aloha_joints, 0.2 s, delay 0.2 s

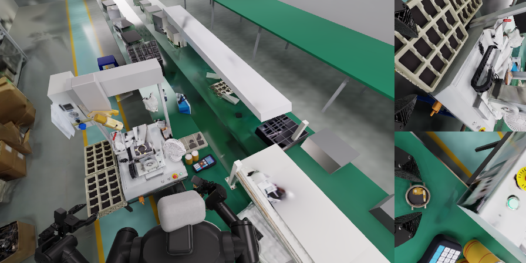R joints -7 -20 34 -114 26 57 43, 442 -59 26, 44 40 -80, 84 -51 21, 52. L joints 21 22 68 -111 -5 30 -93, 269 562 223, 73 -36 -58, -46 -89 -2, 92. Camera -61 -65 1314, 62 -2 -79, -6 -100 -2
[0.362, 0.388, 1.179, -1.936, -0.083, 0.522, -1.627, 1.00, -0.128, -0.344, 0.588, -1.983, 0.460, 0.991, 0.749, 0.57]

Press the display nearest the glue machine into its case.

[0.362, 0.388, 1.179, -1.936, -0.083, 0.522, -1.627, 1.00, -0.141, -0.342, 0.592, -1.977, 0.456, 0.995, 0.750, 0.28]
